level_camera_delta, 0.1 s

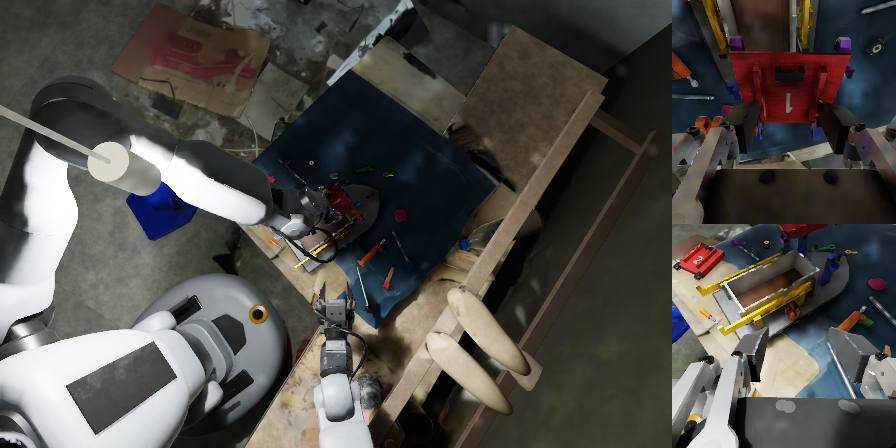R 3 953 -39, 0 63 78, 100 -1 1, 59. L 0 941 186, 29 92 27, -54 -8 84, 55. Camera 1087, 0 99 13, 100 0 0

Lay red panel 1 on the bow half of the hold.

R500500500500500500501 L502508483500499500459
